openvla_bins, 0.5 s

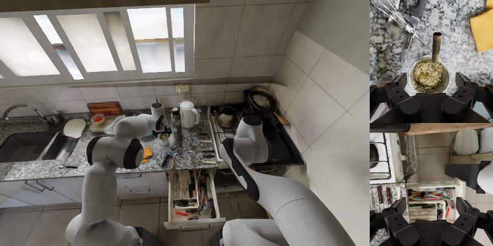R 276 218 827, 5 70 72, 1 72 -70, 85. L -174 107 1218, 2 68 74, -100 7 -4, 85. Camera 1268, -3 -67 -75

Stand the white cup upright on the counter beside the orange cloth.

128 128 128 128 128 128 255 128 136 137 128 128 128 255
